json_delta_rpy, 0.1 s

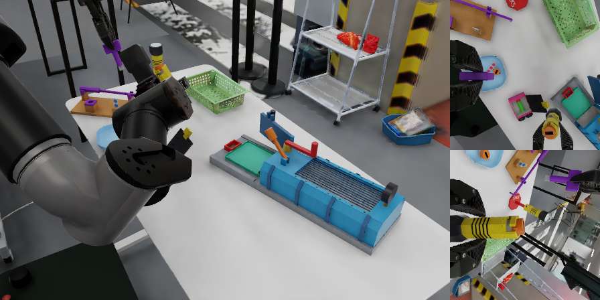R 422 40 223, 48 81 -33, 83 -30 47, 34. L 336 245 284, 16 -33 -93, -45 -87 23, 13. Camera 63 -853 722, 40 70 -59, 87 -50 0

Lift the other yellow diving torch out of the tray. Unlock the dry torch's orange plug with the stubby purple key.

{"right": {"grip": 0.00}, "left": {"position": {"x": -6.7, "y": 20.1, "z": -15.1}, "rotation": {"roll": 2.5, "pitch": 0.9, "yaw": -1.4}, "grip": 0.00}}
